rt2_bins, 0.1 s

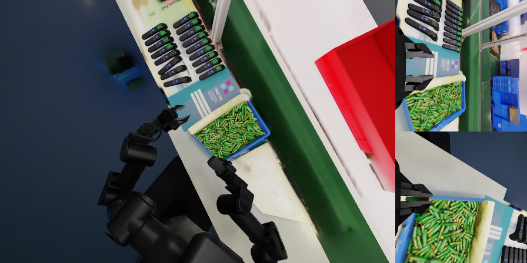R 299 78 85, 11 42 -90, 99 -6 9, 10. L 369 351 216, 77 -22 -60, -31 -95 -5, 39. Camera 305 219 1215, 4 3 -100, 64 -77 0

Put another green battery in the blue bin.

0 138 129 128 129 129 129 255 129 132 124 130 130 127 163
